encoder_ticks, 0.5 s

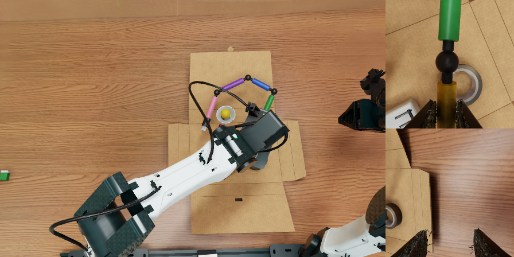R joints -30 100 82 -71 -25 -28, 316 -354 144, 24 35 -91, 1 -93 -36, 33. L joints -56 108 82 -39 -8 -31, 268 -112 112, 35 -28 -90, -43 -90 11, 13. Camera 20 33 895, 36 0 -93, -3 -100 -1
1711,3187,2987,1244,1762,1727,33,1410,3273,2985,1603,1962,1697,13

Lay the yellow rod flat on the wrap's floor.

1712,3164,2966,1252,1787,1739,34,1450,3216,2928,1556,2040,1973,0
